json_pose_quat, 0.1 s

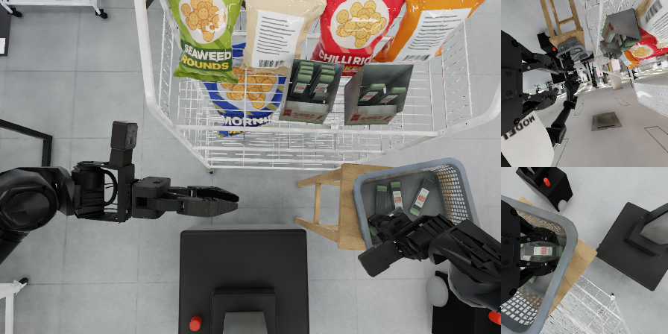R 205 -368 -100, -4 -6 -100, 86 51 -6, 29. L 293 22 194, -9 -100 1, -28 4 96, 43. Camera 300 6 697, 11 -3 -99, -2 -100 3
{"right": {"position": [0.205, -0.368, -0.100], "rotation": [0.002, -0.491, -0.870, 0.035], "gripper": 0.029}, "left": {"position": [0.293, 0.022, 0.194], "rotation": [0.708, 0.690, -0.132, 0.067], "gripper": 0.043}}

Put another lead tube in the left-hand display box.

{"right": {"position": [0.216, -0.364, -0.065], "rotation": [0.000, -0.505, -0.862, 0.038], "gripper": 0.018}}
